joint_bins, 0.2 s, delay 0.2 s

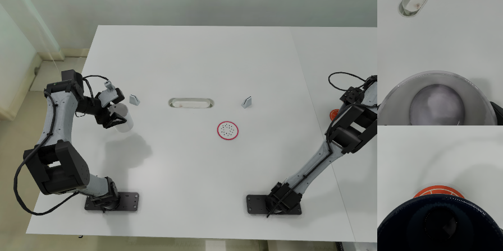R joints -44 134 122 -52 0 0, 405 -701 102, 32 -31 -89, -70 -71 0, 86. L joints 16 82 73 -71 38 72, 289 282 199, 30 -56 -77, -87 -49 2, 80. Camera -165 7 899, 50 2 -87, 2 -100 0

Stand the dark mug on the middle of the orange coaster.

128 128 128 129 128 128 206 128 128 128 128 128 128 190
